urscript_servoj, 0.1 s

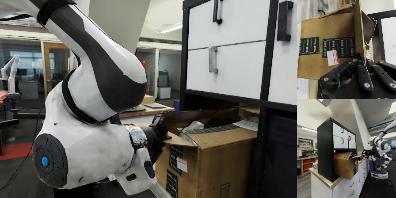R joints 15 -14 -35 -152 115 132 -50, 545 -39 284, 86 46 -22, 26 -3 96, 4. Camera 251 -452 475, 49 86 -15, 87 -49 2
servoj([0.2677, -0.2380, -0.6034, -2.6478, 2.0121, 2.3021, -0.8678])
rq_move(243)

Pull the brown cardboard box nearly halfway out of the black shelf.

servoj([0.2388, -0.3394, -0.6036, -2.7162, 1.9499, 2.3386, -0.8628])
rq_move(254)
